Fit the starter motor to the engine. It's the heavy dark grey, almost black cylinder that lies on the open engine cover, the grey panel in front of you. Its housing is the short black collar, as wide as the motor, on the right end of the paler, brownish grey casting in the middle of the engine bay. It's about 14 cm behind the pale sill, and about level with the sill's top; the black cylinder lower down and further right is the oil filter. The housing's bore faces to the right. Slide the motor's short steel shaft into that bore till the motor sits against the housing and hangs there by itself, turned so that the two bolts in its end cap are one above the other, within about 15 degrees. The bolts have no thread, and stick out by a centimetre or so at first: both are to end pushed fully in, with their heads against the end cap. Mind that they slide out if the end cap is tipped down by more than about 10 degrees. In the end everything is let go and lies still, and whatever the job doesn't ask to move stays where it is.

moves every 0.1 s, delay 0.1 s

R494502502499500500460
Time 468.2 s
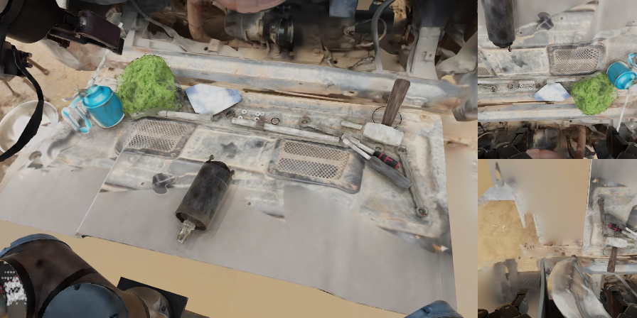C562 R611585298513587547404500527088 L435588349511589545404498528087

R489504503498500500460
R472509508496501501460
R457514513494501502490
R434521519491502503467
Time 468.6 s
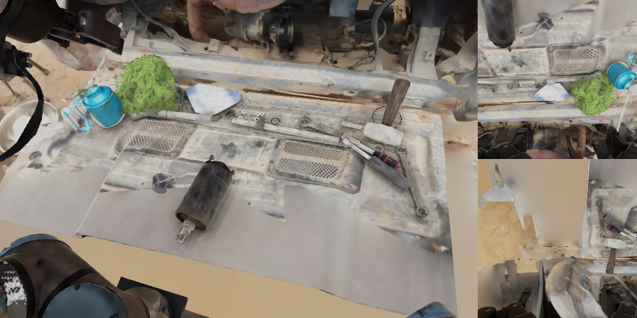C562 R608586299513588546404500528071 L435588349511589545404498528087

R416527524489502504482
R401533529487503504500
R391537531486503504500
R385540533485503504500
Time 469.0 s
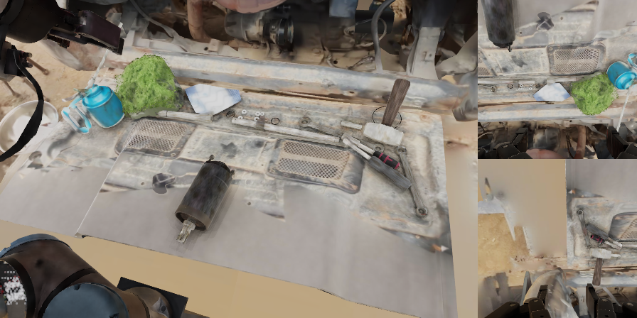C562 R586593306510593536404499530045 L435588349511589545404498528087

R381541533485503504500
R380542534485503504500
R379544533485504504500
R379546533485504504500
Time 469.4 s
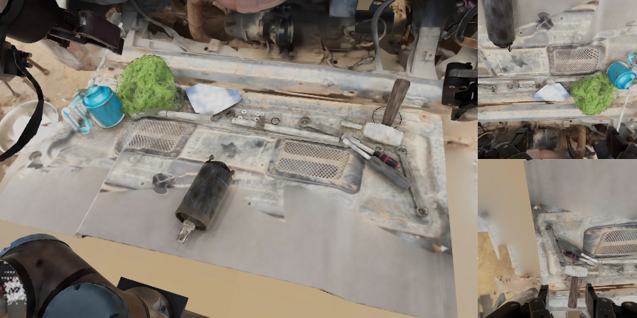C562 R562602314507597525405499532045 L435588349511589545404498528087

R379548533485504504500
R380550532485503505500
R381552532485503505500
R381554532485503505500
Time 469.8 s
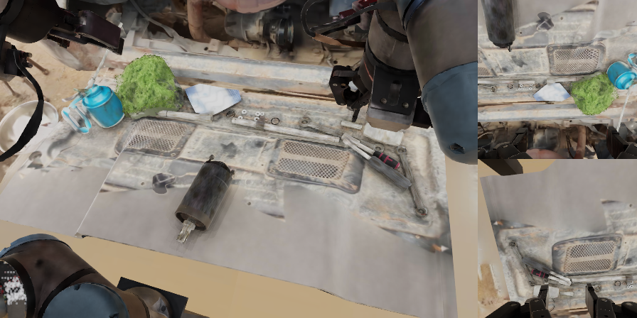C562 R530615323503599511406499535045 L435588349511589545404498528087

R382555532485503505500
R384555531485503505500
R386555530485503505500
R398550527486503505500
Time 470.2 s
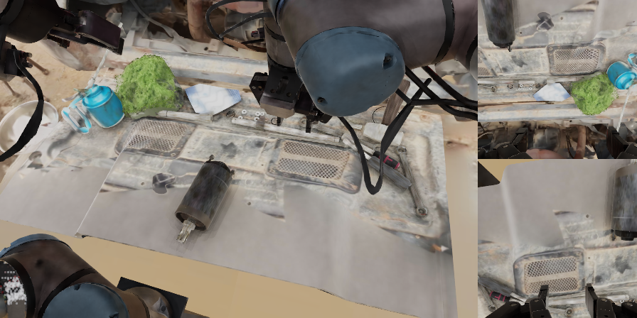C562 R505627331500600500407500537045 L435588349511589545404498528087

R409546524488503504500
R430536518491502503500
R447527513493501502500
R466517508496501502500
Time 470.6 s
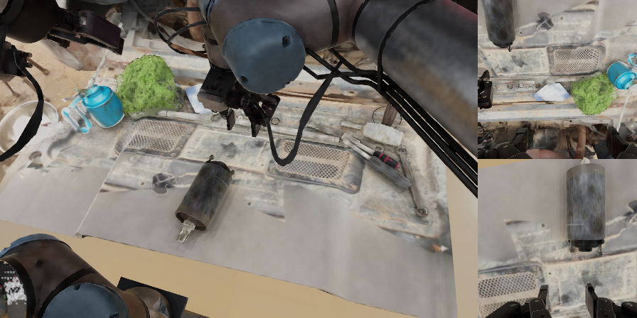C562 R483638337496599490408500539045 L435588349511589545404498528087

R480510505
R489505503
R494502502
R497501501
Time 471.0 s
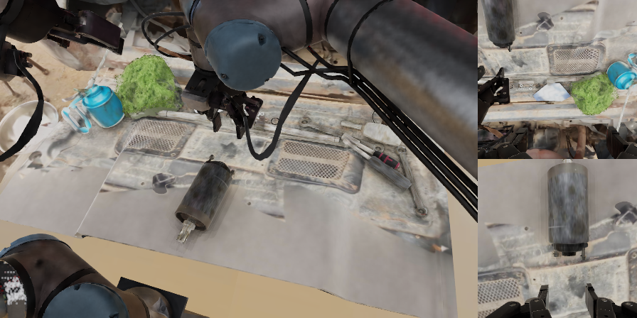C562 R477641338495599487408500540045 L435588349511589545404498528087

hold
hold
hold
hold
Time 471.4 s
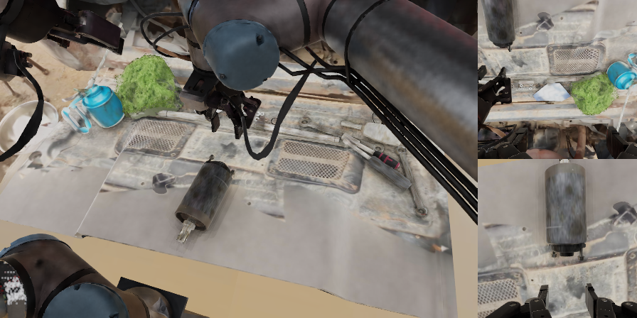C562 R476641338494599487408500540045 L435588349511589545404498528087

hold
R500505499501500502500
R499510499501500504500
R497520497503501507500
R496528497504501511500
R495535496505501513500
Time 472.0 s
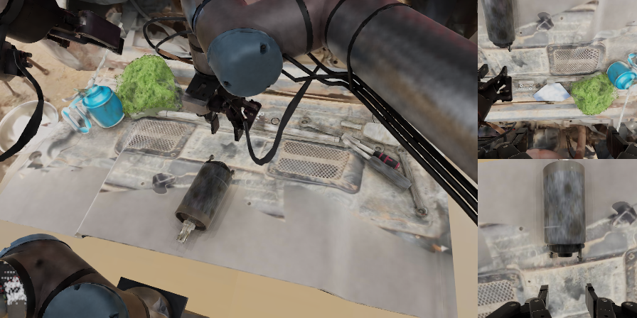C562 R476644338491599488408497540045 L435588349511589545404498528087

R494538495505501514500
R494540495505501515500
R493541495505502516500
R493539494505502515500
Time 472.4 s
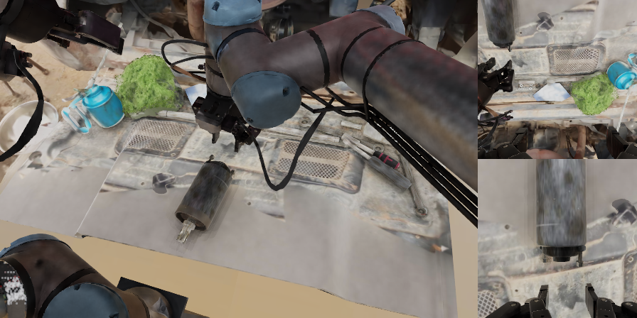C562 R474653337480598492410485541045 L435588349511589545404498528087

R493537492505502514500
R493526489504501511500
R494516486503501507500
R495507486502500504500
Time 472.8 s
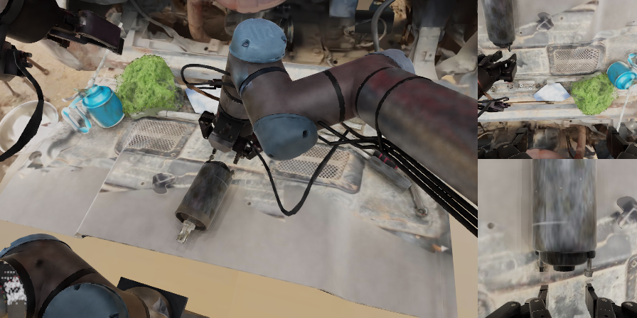C562 R472662335468595497413472541045 L435588349511589545404498528087

R496502487
R497499490
R497498491
R498497493
